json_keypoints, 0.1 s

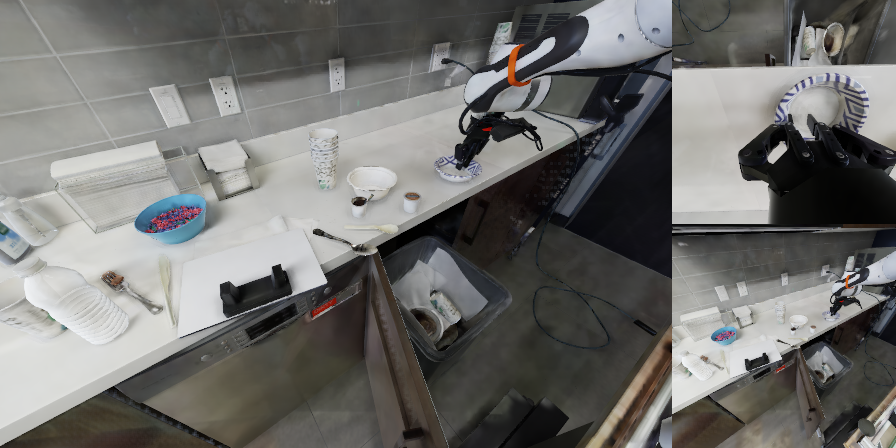R 694 -294 31, 14 0 -99, 1 100 0, 31. Camera 245 466 451, 67 -37 -65, -52 -85 -5
{"arm": {"points": [677.1, -293.3, 149.6, 693.7, -319.3, 30.8, 694.3, -267.8, 30.8]}}

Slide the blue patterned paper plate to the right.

{"arm": {"points": [685.5, -319.6, 145.0, 702.7, -345.6, 26.3, 702.9, -294.0, 26.2]}}
